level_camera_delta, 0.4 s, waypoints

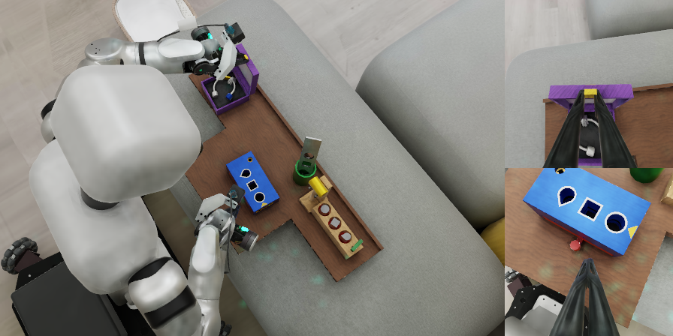R -35 1047 239, 32 77 56, 87 0 -50, 0. L -21 968 579, 68 64 36, 47 0 -89, 12. Camera 1145, 0 95 30, 100 0 0

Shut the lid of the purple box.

R500500500500500500500 L452509475504500492496
